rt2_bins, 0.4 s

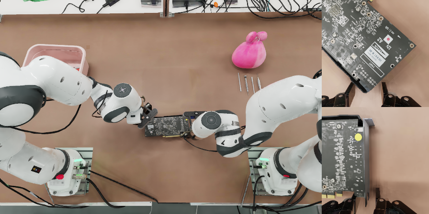R 131 -111 18, -1 10 -99, 6 -99 -10, 26. L 236 135 22, -7 -18 -98, -71 70 -8, 44. Camera -44 38 1051, 32 1 -95, 0 -100 -1

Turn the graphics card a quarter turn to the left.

0 128 128 128 128 128 128 175 128 128 128 128 128 128 122
